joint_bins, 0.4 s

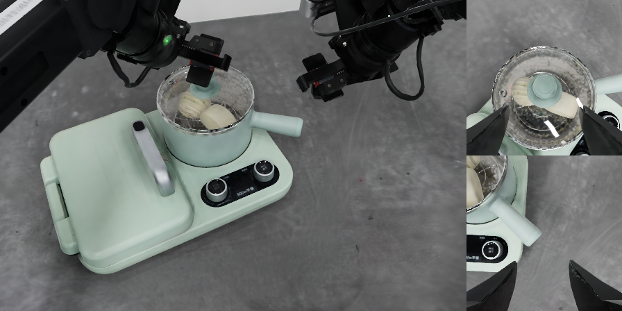R joints 21 89 91 -64 -2 1, 356 -177 218, 39 14 -91, 33 -94 0, 44. L joints -36 108 111 -53 1 0, 410 15 244, 51 -37 -78, -58 -82 0, 59. Camera -41 33 620, 60 -11 -79, -18 -98 0

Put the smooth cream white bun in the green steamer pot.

done
